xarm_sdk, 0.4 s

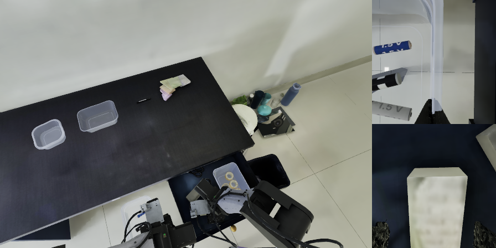R 182 -99 -108, -2 9 -100, 99 15 -1, 70. L 129 112 27, 37 17 -91, 35 -93 -4, 2. Camera 77 14 832, 49 -2 -87, -3 -100 1
right.set_servo_cartesian([181.9, -98.8, -108.1, -179.6, -5.3, 98.3])
right.set_gripper_position(630)
left.set_servo_cartesian([128.8, 112.4, 26.8, -177.8, -24.0, 19.8])
left.set_gripper_position(17)

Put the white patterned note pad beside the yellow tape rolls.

right.set_servo_cartesian([182.9, -94.6, -123.0, -180.6, -5.7, 98.2])
right.set_gripper_position(628)
left.set_servo_cartesian([128.6, 112.1, 26.5, -177.8, -24.0, 19.8])
left.set_gripper_position(0)
